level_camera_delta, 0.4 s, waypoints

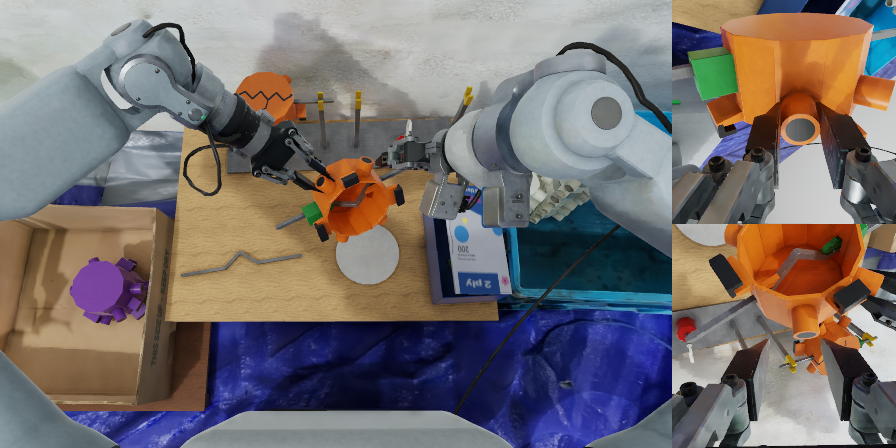R 69 632 278, -46 85 27, -89 -44 -10, 35. L -28 681 267, 68 69 -24, 67 -46 59, 23. Camera 1184, -2 96 28, 100 2 0

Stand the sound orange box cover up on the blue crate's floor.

R493493501502495497501 L500499502502503499477
